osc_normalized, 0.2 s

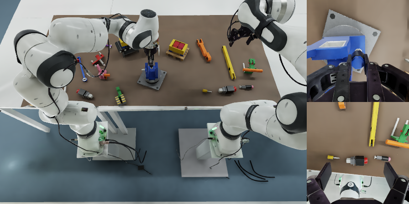R 369 -422 271, 0 1 -100, 12 -99 -1, 88. L 369 39 117, 0 -1 -100, 100 0 0, 24. Camera -294 6 982, 42 2 -91, 1 -100 -2

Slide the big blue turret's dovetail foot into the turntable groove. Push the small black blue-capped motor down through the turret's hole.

[0.000, 0.000, 0.000, 0.000, 0.000, 0.000, -1.00, 0.004, 0.000, -0.014, 0.000, -0.002, 0.152, 1.00]
